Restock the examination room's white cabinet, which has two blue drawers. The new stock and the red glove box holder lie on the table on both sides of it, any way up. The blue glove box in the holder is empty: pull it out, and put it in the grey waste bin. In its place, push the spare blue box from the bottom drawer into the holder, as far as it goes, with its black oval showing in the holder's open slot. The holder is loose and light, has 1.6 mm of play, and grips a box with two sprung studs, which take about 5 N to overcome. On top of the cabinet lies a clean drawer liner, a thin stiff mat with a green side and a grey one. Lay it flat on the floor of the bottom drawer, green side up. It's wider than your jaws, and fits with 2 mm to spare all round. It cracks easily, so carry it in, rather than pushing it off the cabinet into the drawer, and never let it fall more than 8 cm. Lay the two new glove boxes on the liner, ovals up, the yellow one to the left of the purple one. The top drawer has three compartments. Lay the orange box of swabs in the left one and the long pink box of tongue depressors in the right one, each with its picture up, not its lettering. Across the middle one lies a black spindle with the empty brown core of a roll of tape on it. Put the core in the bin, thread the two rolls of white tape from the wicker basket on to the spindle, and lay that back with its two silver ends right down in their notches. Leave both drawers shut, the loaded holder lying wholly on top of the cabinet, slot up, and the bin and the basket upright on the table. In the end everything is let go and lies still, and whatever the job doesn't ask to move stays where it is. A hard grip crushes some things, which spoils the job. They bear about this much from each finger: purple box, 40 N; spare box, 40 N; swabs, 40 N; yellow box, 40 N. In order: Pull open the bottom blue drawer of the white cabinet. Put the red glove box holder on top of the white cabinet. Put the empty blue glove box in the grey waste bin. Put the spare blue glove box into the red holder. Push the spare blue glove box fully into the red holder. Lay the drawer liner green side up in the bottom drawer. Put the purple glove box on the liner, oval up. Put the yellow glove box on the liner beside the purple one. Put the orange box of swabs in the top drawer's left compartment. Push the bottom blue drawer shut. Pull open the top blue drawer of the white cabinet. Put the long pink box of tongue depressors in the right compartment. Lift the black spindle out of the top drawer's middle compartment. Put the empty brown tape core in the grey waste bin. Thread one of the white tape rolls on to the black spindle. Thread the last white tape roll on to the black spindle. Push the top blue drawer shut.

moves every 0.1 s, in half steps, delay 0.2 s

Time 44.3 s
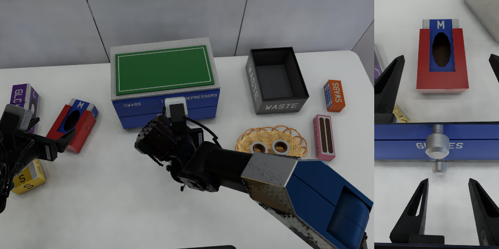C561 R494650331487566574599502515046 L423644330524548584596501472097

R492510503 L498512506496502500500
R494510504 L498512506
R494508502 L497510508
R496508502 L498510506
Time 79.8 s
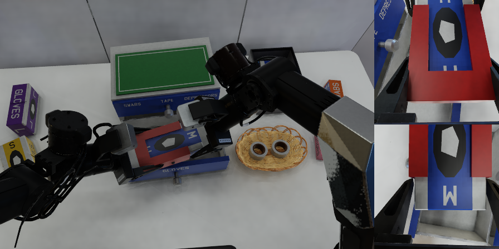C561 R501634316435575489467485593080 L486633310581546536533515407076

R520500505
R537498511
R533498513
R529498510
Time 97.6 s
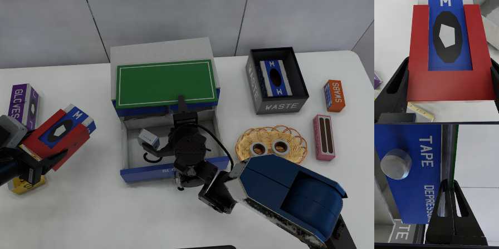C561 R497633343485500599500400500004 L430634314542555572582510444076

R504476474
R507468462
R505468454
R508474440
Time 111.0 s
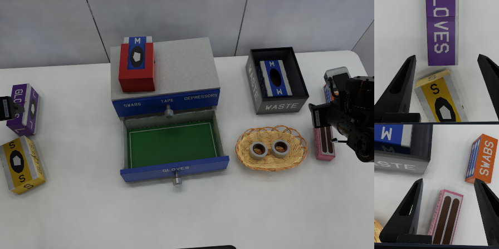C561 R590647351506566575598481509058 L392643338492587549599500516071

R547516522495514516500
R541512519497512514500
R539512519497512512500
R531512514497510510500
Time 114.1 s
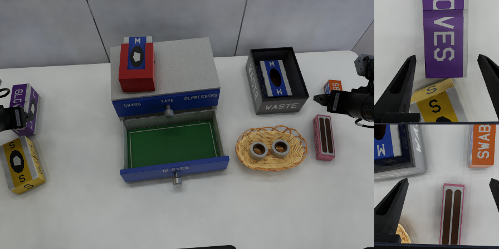C561 R592644349497578562599511492092 L392655339492586550599501516071

R453482480 L500518498
R451488482498496504500 L500508498500500500462
R440490477498498506500 L500502500500500500462
R426486474500496506500 L500500500500500500477
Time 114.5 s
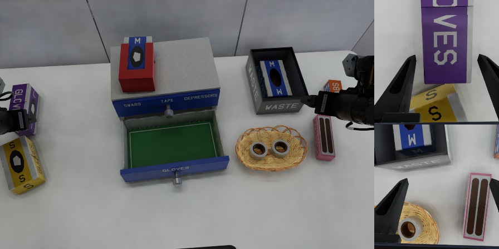C561 R579640344491579560598517494092 L392658339492586550599501516050

R449488482 L500500500500500500490
R451490482500496504500 L500500500500500500490
R441492480498498506500 L500500500500500500490
R426488476500494506500
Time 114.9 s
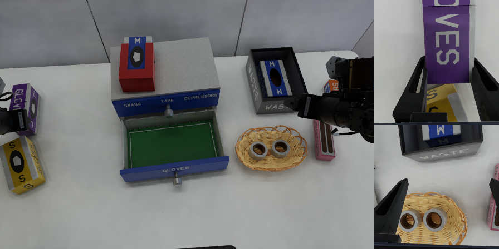C561 R570639341487579560598520494092 L392658339491586550599501516044

R449490484502494504500
R449490482502496504500 L500484498
R439488479500498506500 L500466498
R424488476500494506500 L500456496
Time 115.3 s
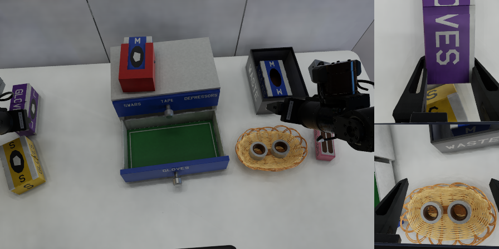C561 R557637337482579559597525496092 L392658339492587549599500516044

R451490484502496504500 L498460502
R451488484502494504500 L506456498504500498490
R439486481500496506500 L513450491504500494490
R424486476499494508500 L517438491507502492490
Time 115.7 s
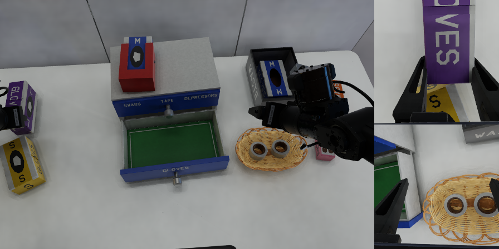C561 R548636334479579558596528497092 L392652337492588548599500516044

R449490484 L510452497506502496490
R451494484500496502500 L523456488507502490490
R439492481500498504500 L542456475505504482490
R424490476499494508500 L550448470508506479490
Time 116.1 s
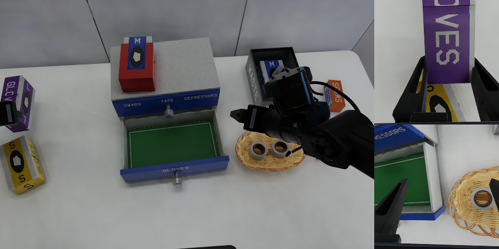C561 R536634330474578557595533498092 L396645335498587549599494515044

R449494484500496504500 L534458480507504486490
R451492484500496504500 L538470477507504488490
R439490481500496506500 L554478470507506481490
R426490476502494506500 L565476463508508479490
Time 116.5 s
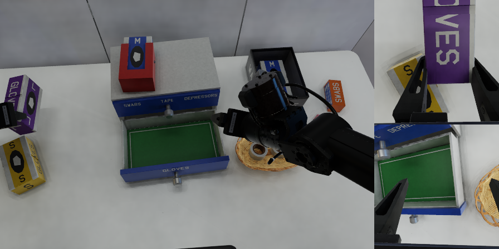C561 R523632326469577555593538500092 L405638329513584552597479511044

R449494484 L540478477507504488490
R449494482500496504500 L542486477509504487490
R439490481500498506500 L556492472509504481490
R426490476499496508500 L567494461508506479490
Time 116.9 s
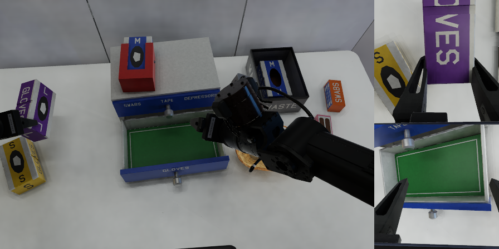C561 R512630323465576555591541501092 L415636324525580555594466507044

R449494484 L546492473507506486490
R451496484500496504500 L544492475507506486490
R439492479500496506500 L556492470507506481490
R426490476499494508500 L567494461508508479490
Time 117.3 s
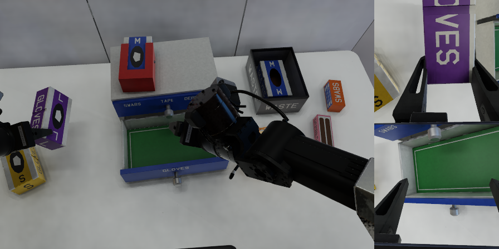C561 R501629319460575553589546503092 L425636318536575556589454503044

R449494482500496506500 L546492473507506486490
R451496482499496508500 L546492475509506487490
R439494479499496510500 L556492470509506481490
R428494475501494512500 L567496459508508479490
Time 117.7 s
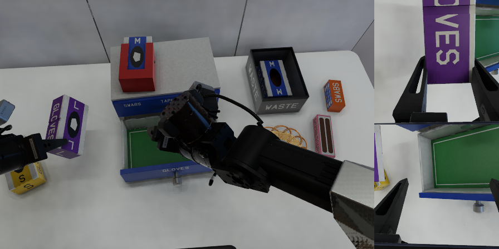C561 R491628316456573551587550504092 L434636314545568557583445500044

R449498482501496508500 L544494473507506486490
R455498483499496508500 L542492475509506489490
R451494484499496510500 L546492477507504486490
R451496484501496512500 L546494473507506486490
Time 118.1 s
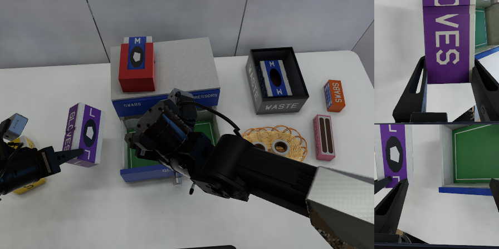C561 R480627312449571549583555506092 L444636308555561558576435496044

R457500483501496510500 L538494477507506488490
R467500486500498506500 L529496482507504490490
R481500491 L517496489504504494490
R484498493500498504500 L513496491504504496490
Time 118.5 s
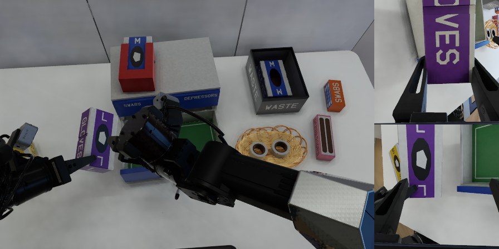C561 R472627310444567548579561507092 L452635304562554557570429492044

R484498493 L515494493504502496490
R482498493500498504500 L517494491504502494490
R482500493 L517496491502502494490
R482498493500498504500 L515496493
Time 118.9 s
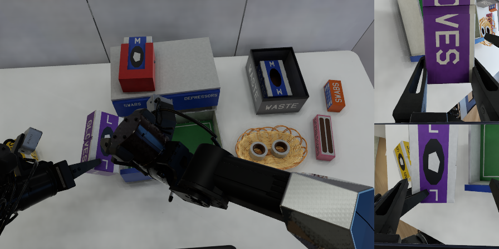C561 R469627309442566548578562508092 L455636302564551557567427490044

R482498493 L515494493504502496490
R486498493502498504500 L512494495504502494490
R492498495 L506494496
R498500496 L502496498
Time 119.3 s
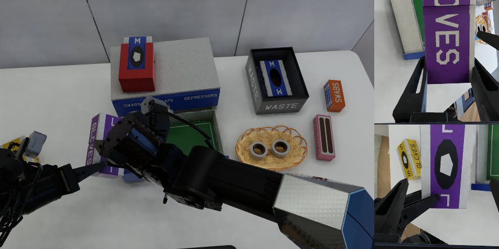C561 R466626308440565547576564509092 L457635301566549557565425489044

L502496500
L502496500
L502494500
L500496500
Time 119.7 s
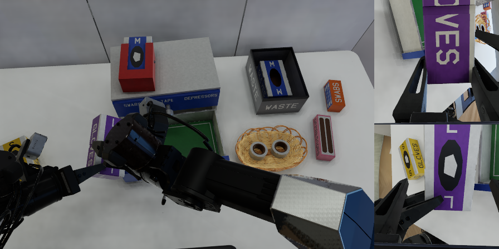C561 R466627308440565547576564509092 L457636301566549557565425489044

hold
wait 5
R487516513
R472532526498500500500
R468544532
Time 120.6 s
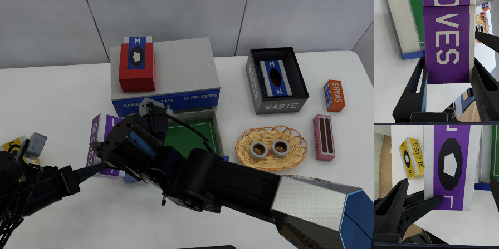C561 R465627308439564547575565510092 L457635301566549557565425489044

R472546532496502496500
R476534524
R479524518
R489516511500500500464
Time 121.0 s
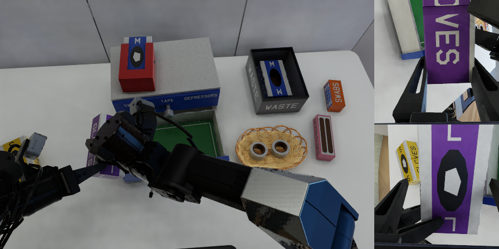C561 R459634312440565547576564508092 L457635301566549557565425489044

R497508508500500500464
R500504504500500500478
R498502502498500500490
R498500502500500500489
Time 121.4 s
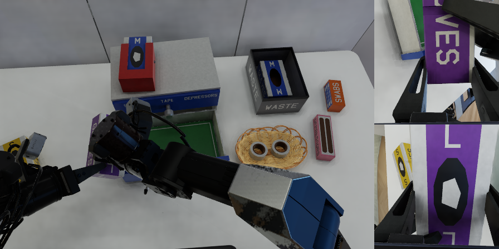C561 R458636314440566547577564508068 L457635301566549557565425489044

R498500502500500502489
hold
hold
L502500500500500500523
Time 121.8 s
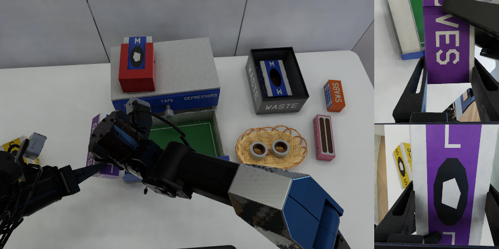C561 R458636314440566546576564508068 L457635301566549557565425489044

L502500500500500500523
L500502500500500502515
hold
hold
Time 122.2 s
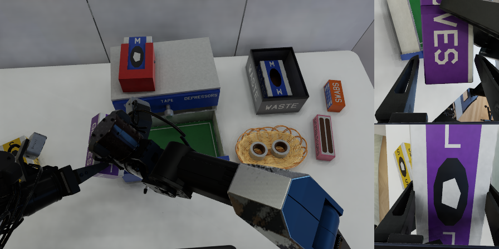C561 R458636314440565546576565508068 L457635301566548557565425488066

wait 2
L481488487
L464476471
L442470476502492506528
L429474483501486512528
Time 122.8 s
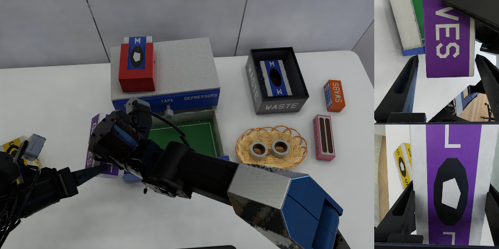C561 R458636314440565546576564508068 L453634297566551556566426489073

R526494502501498490490 L426490500499480520515
R552488504503498482490 L427506515498476526500
R568476509505500480490 L438516519496478526500
R572468509505500480490 L446518520494480522500
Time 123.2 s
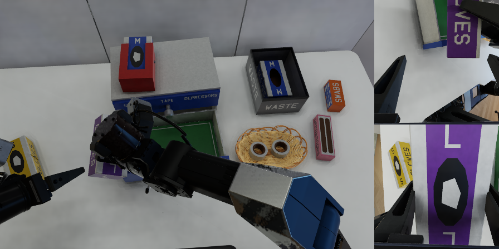C561 R463638314445570545581558509068 L441633297552559562576435497094

R566474507505500482490 L457516517495484518500
R566476507505500480490 L457518517495484520500
R570478505506500478490 L452520519494484522500
R564478507503500482490 L459518517495486518500
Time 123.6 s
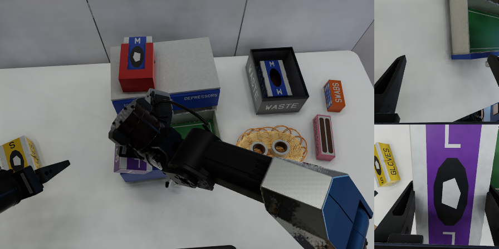C561 R476633315454575548588546511068 L431636300534567566585448509094

R564476507505500482490 L457520517495484518500
R572476507506500478490 L452520519494484522500
R560478504503500482490 L459518515495486518500
R561486513505500480490 L454520519495484520500
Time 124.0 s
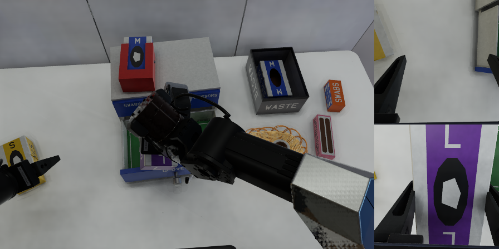C561 R489630317466580550594532513068 L422639303516573566590461521094

R567492517508498477490 L442522522494480526500
R547496512503500484490 L463516515497486518500
R535512517503502484490 L461520515495486518500
R532524526505500480490 L450522518494484522500
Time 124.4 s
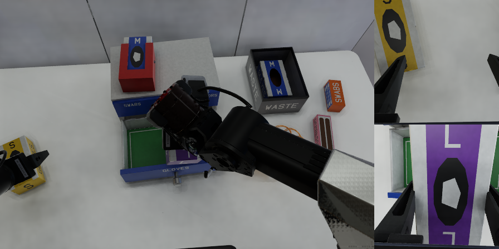C561 R501629320478582552598517514068 L412643307495576565591477534094

R523522520501500486490 L465520513495488516500
R513528519501500490490 L469518512495490514500
R505530518501500490490 L469516510495490514500
R505528518501500490490 L471516510495490512500
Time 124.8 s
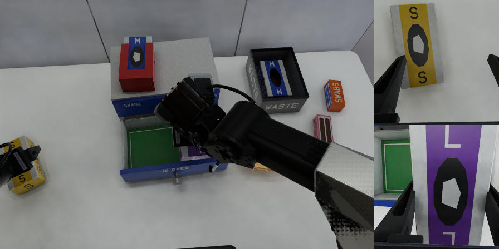C561 R505633324485583554599508515068 L404645310481576562590489542094

R503526516501500492490 L475514508495492510500
R501516512 L484510505497494508500
R501512508502500496490 L488508503498496506500
R501512508 L488508503498496504500
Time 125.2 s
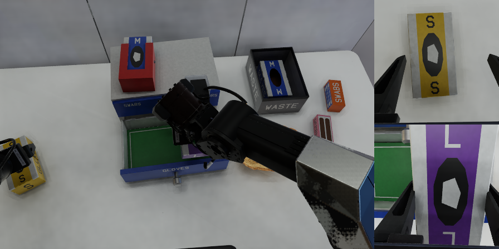C561 R505638326488584554599504515068 L400647312473576560588495546094

R499512508500498494490 L488508503498496504500
R501514510500500494490 L488508503500496506500
R499514510 L486506503500496506500
R499508508 L492506501
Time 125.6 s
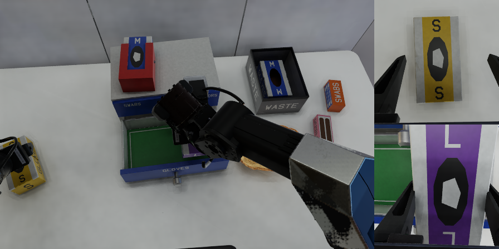C561 R505640328491583554599502515068 L398648313469575559587498549094

R502502504 L494504500
L496502500
hold
hold
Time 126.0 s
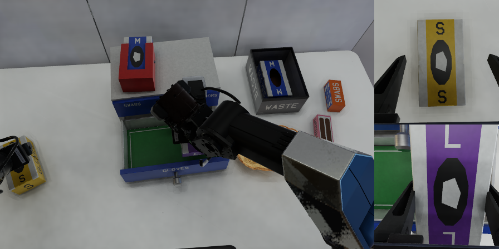C561 R505641329491583554599501515068 L397648313468575558587499549094

hold
R500516504502498498490 L494530502
R497534508504500496490 L492558503498498500500
R502542500 L492572497494498500500
R500540494 L492570497494498500500
R503526490494500498490 L494556500
R501512490490500499490 L496548500
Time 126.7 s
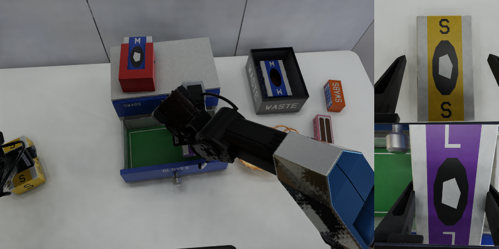C561 R506647330492582556599499514068 L396658314466574559586499551094

R498510496484500499490 L500528498496500500463
R496510502480500499490 L500514496496500500463
R498516504478500496490 L500502498500500500478
R498516504478500496490 L502500500500500498490
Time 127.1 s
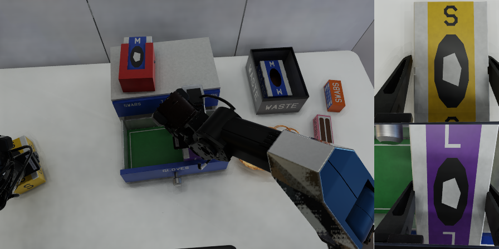C561 R505650329494588547599499515068 L395664314466575557586500551068

R498520504484500499490 L502474496500500498490
R498522504490500499490 L502446494500500500490
R498526502 L516426495504502500490
R498526502 L530416502510504501490
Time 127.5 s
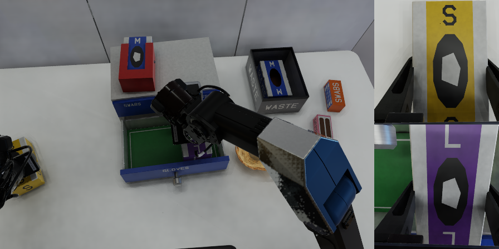C561 R505653329495592539599499514068 L395662312467578553586502551068

R498522500 L528434502510506501490
R500520500 L542448501510508501490
R500522502 L556456496508508501490
R500522502 L566456497508512501490
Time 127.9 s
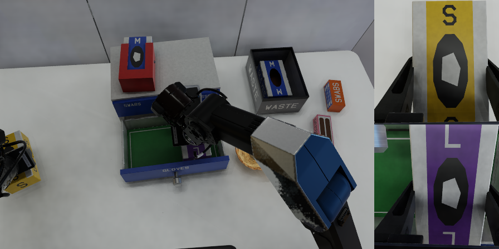C561 R505657330495592538599499514068 L401650311467575557587501549068

R500516502500500500514 L566456497510512501490
R500508500500500500513 L571456495510512501490
R500502500500498500509 L562462497508512501490
R500484498 L566464499508512499490
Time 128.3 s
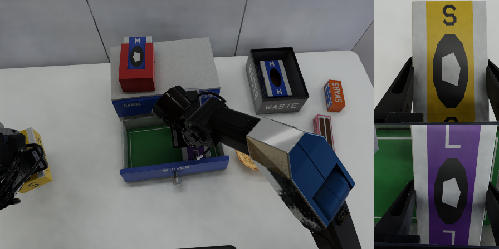C561 R505660330495592538599500515079 L414643310471573562590500543068

R500468496 L570466499508510499490
R498466498 L560472500506510500490
R501452492 L562478505504512500490
R503438484 L570480507506512500490
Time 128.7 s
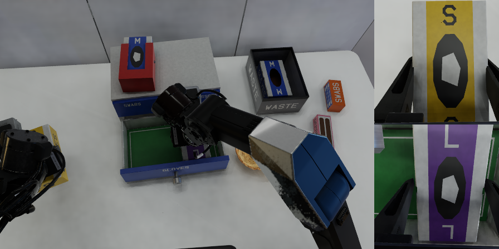C561 R505656330495592538599499515079 L425637309474570567592498538068

R499446488 L556486506504510500490
R526466500504502502480 L550492506502508500490
R556482504504502498480 L550492508504506500490
R574486506504504498489 L555494510504508500490
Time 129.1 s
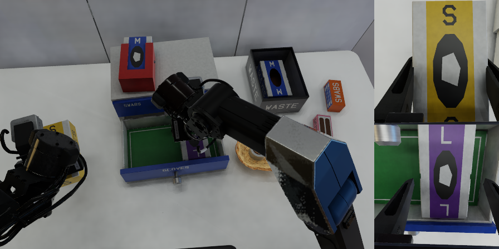C561 R508646328494592539599499515066 L436634310478568570594498533068

R575486512506506500500 L551498512502508502490
R575494510506504498500 L547500514502508502490
R577498512506504498500 L545502513502506500490
R552500506 L529502508
